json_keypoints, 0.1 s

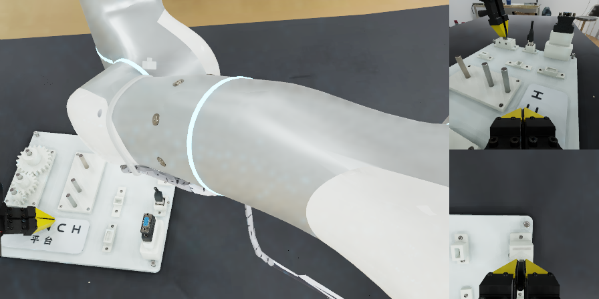R 596 70 54, -13 -7 -99, -18 -98 10, 6. L 493 281 27, 16 -73 -66, -98 -21 -1, 0. Camera 158 -1 762, 53 -5 -85, -8 -100 0
{"right": {"points": [611.5, 78.9, 173.0, 598.1, 83.0, 53.1, 593.3, 57.2, 55.6]}, "left": {"points": [474.1, 368.8, 106.7, 483.5, 278.7, 27.4, 503.0, 282.8, 27.5]}}

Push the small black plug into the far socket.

{"right": {"points": [606.0, 75.9, 172.3, 595.2, 77.8, 52.4, 591.5, 58.2, 54.1]}, "left": {"points": [472.6, 369.8, 103.1, 481.5, 279.7, 23.7, 501.1, 283.8, 23.7]}}
